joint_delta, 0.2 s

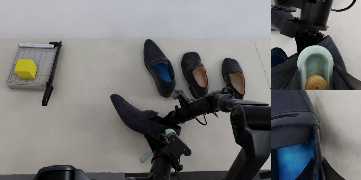R joints -1 115 -49 63 64 -78, 272 -147 48, -11 79 -60, 40 -51 -76, 6. L joints -85 117 -73 73 49 -84, 186 -144 118, 73 -32 -60, -63 -67 -40, 42. Camera -11 3 859, 47 -5 -88, -4 -100 4

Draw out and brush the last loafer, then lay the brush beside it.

R500500500500499500494 L560446564498476483458
